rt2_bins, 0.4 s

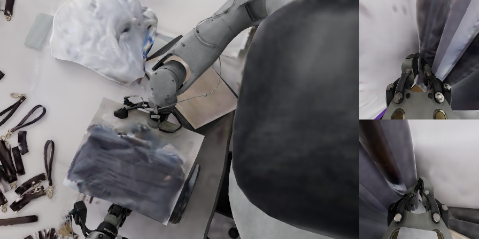R 338 -26 56, 10 68 -73, -11 -72 -69, 0. L 361 159 51, -8 -69 -72, -5 -72 69, 0. Camera 217 62 944, 6 -21 -98, -96 -27 0

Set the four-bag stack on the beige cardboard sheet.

0 120 108 150 128 127 120 255 125 110 151 128 127 121 255
